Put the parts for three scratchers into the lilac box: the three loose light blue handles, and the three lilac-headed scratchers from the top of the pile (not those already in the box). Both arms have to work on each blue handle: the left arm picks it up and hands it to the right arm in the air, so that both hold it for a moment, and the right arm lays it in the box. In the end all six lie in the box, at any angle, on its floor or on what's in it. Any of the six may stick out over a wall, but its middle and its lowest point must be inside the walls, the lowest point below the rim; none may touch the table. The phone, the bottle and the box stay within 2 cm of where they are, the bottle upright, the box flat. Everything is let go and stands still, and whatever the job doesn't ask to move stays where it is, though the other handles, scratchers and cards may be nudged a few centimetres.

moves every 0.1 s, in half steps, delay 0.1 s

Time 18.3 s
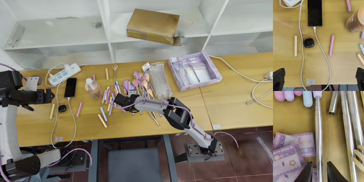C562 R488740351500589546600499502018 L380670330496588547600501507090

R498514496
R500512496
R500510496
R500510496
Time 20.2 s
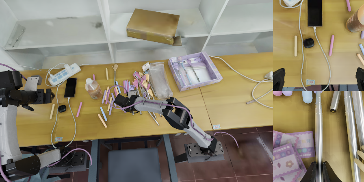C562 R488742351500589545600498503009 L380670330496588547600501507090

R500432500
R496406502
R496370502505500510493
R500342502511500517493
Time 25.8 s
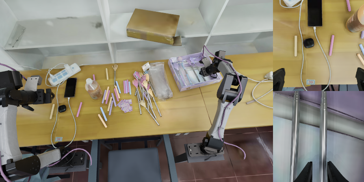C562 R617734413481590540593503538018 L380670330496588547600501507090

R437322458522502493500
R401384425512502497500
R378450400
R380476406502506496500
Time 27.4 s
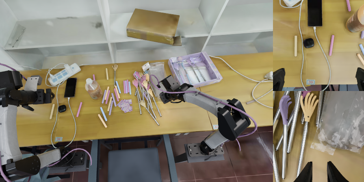C562 R533720350479592534587501550018 L380670330496588547600501507090

R429498459512522501500
R451516481510522501500
R476532506512522501500
R487540521514520503500
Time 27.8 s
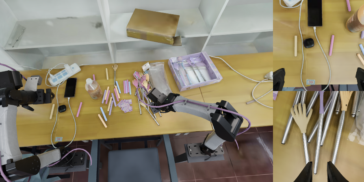C562 R522725339481592533587501549018 L380670330496588547600501507090

R498548528516516503500
R498552528516512503500
R496528530516510505500
R494506534518510507500
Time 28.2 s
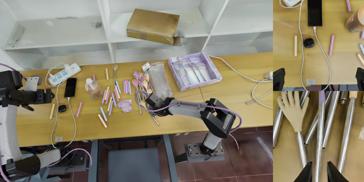C562 R523738338484593533589500545018 L380670330496588547600501507090

R492484534518508507500
R494480532516508505500
R498480528514508503500
R502482526514508501500
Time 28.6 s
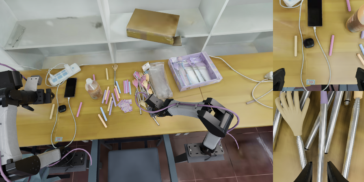C562 R521738339481592535590501544018 L380670330496588547600501507090

R502482526512508501500
R504484524512508501500
R505484522510508501500
R503486518508506501500
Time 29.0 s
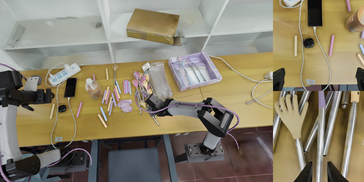C562 R521737341482591537590500543018 L380670330496588547600501507090

R501488512506504500500
R497490508
R496490506
R496490504
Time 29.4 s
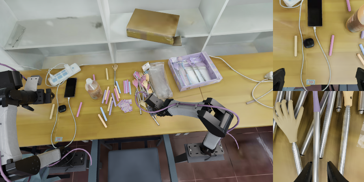C562 R522737342484590540591498541018 L380670330496588547600501507090

R494492502
R494492502
R496492502
R498494502
R498496500
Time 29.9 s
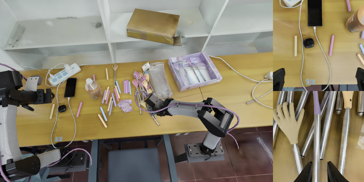C562 R521736342483590541591499541018 L380670330496588547600501507090

R498496498
R498496498
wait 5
R500504494
R501506490498504500500
R503508486
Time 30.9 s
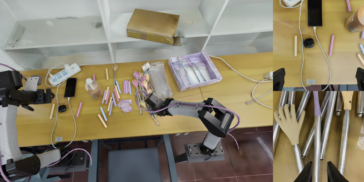C562 R521736343483590541591499541018 L380670330496588547600501507090

R503510482500506500500
R505516482
R509522487
R511528493
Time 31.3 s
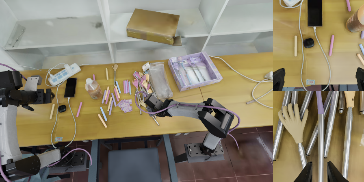C562 R520736341482589541592501539018 L380670330496588547600501507090

R510532495
R510534495
R513540493498500494500
R515544491499500492500
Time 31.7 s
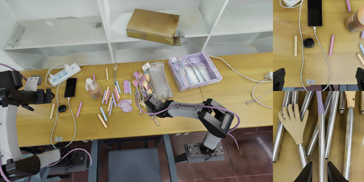C562 R520736341481589542592502539018 L380670330496588547600501507090

R514546493497500492500
R515546491497500490500
R517544491497500490500
R517540489497500490500
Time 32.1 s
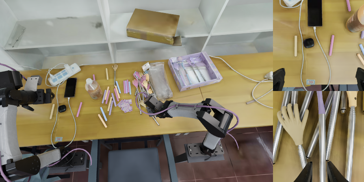C562 R520738342480588542592502539018 L380670330496588547600501507090

R517536489497500492500
R517536489497500490500
R517536489497500490500
R515532491497500492500
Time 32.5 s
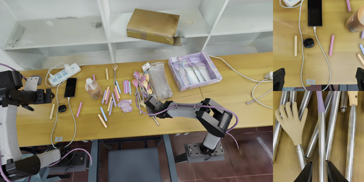C562 R521740341482589542592501538018 L380670330496588547600501507090

R509520493
R502506498
hold
hold
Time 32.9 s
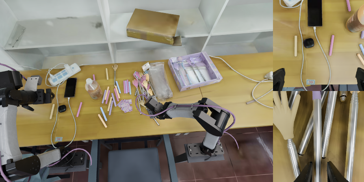C562 R522742340484590541592499538018 L380670330496588547600501507090

hold
R500500500500500500482
R500502500500500500482
R500502500500500500493
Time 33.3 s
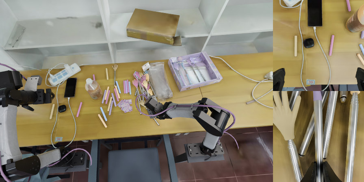C562 R522742340484590541592499538008 L380670330496588547600501507090

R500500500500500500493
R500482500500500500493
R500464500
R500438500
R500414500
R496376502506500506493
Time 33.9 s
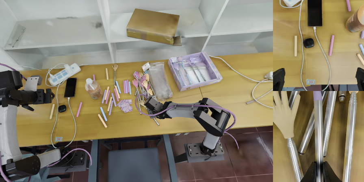C562 R522740340485590540592498538008 L380670330496588547600501507090

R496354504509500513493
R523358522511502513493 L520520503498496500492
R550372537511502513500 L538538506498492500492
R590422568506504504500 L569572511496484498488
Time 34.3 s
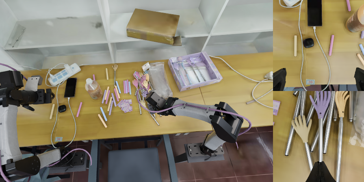C562 R522719343478586546593503538000 L383673330497589545600501506082

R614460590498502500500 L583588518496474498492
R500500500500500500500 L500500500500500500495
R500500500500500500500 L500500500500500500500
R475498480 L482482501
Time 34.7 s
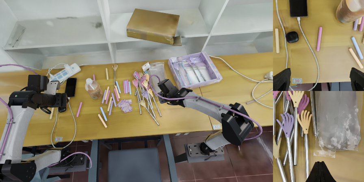C562 R530716349481585548594501535000 L389680330496591542599500511074

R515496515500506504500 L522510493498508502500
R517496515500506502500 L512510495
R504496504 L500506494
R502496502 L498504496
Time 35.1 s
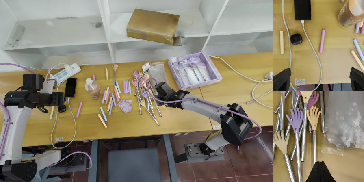C562 R532716351482585549595502532000 L392680330498591541600500505074

R502494502 L498504496
R500496502 L500504496
R500496502
R500496500
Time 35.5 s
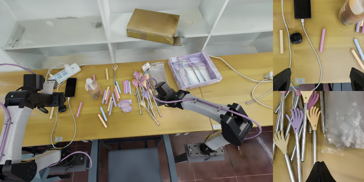C562 R532716351482585549595502532000 L392681329498591541600500505074

R500496500
R500496500
R498496500
R500496500
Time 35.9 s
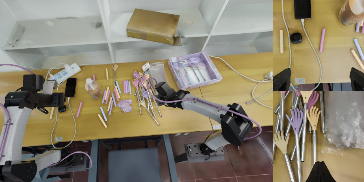C562 R532716351482586548595502532000 L392681329498591541600500506074

R498496500
R500496500
R483506485498496500514
R468518470496494496509
R449540453490490493514
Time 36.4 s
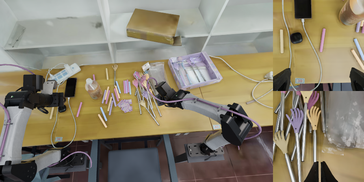C562 R531716351481586548594503533012 L392681329497591541600500506074

R438562440487488489506
R451578451489494487505
R464576466493498491500
R479570487
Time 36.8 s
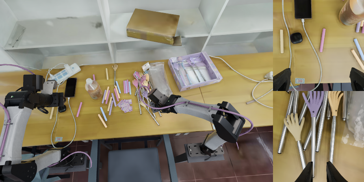C562 R522725341481590540591501540017 L392681329497591541600500506074

R490576495502506496500
R498564500502506496500
R498546500502504496500
R496522502
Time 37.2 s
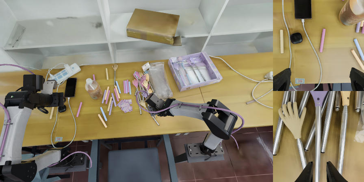C562 R522734340482590540592501539017 L392681329497591541600500506074

R496514502
R502516500
R504518498502502494500
R504518496502502494500
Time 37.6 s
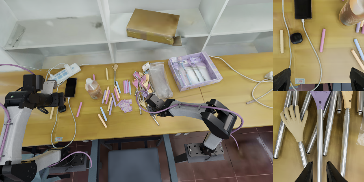C562 R521733341480589541592502539017 L392681329497591541600500506074

R506520496500502494500
R506518494500502494500
R506512496
R502504498
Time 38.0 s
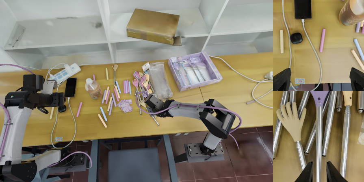C562 R522736341483589541592500539017 L392681329497591541600500506074

hold
hold
hold
R498502498
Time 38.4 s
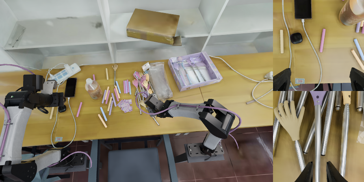C562 R522736341483589542592499538017 L392681329497591541600500506074

R498506496498502498500
R496508496
R496508496
R496508498
R496510500
